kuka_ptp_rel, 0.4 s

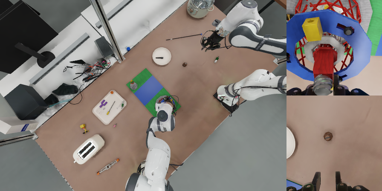R joints 9 -22 -5 -130 7 110 69, 439 -460 348, -1 15 -99, -91 -41 -5, 25. L joints -21 18 -40 -130 -21 170 -127, 316 -36 158, 1 -49 -87, 100 2 0, 16. Camera 409 205 1181, 10 -9 -99, -68 -74 0

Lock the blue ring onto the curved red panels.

R: GRIP(24.6)
L: PTP_REL {A1 -5.14, A2 -1.29, A3 4.66, A4 -1.34, A5 1.37, A6 3.07, A7 -7.57}
L: GRIP(22.7)
